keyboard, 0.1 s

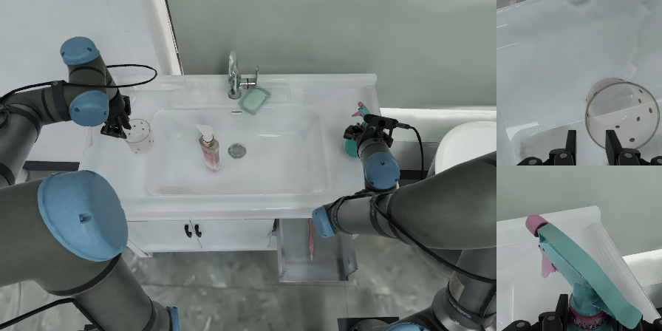R 373 878 585, 19 57 80, 97 0 -24, 40. L -359 852 554, 0 100 0, 24 0 97, 29. Camera 972, 1 89 46, 100 -1 0

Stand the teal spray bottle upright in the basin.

R> r6 x39
